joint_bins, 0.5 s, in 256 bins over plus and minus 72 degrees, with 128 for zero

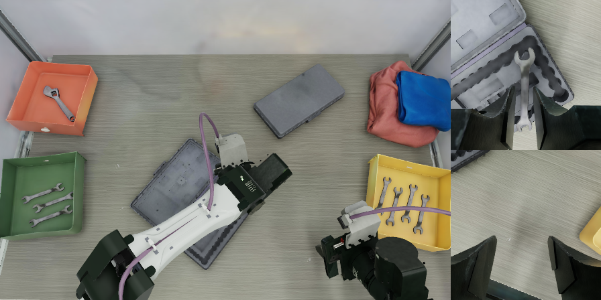R joints 13 40 32 -35 -7 -6, 213 -236 136, 68 29 -67, 38 -92 0, 61. L joints -51 130 107 -55 -31 -66, 351 -23 61, 51 18 -84, 33 -94 0, 21. Camera 135 -7 863, 37 1 -93, 1 -100 0

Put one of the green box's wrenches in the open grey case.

128 128 128 128 128 128 170 128 130 125 133 128 128 16
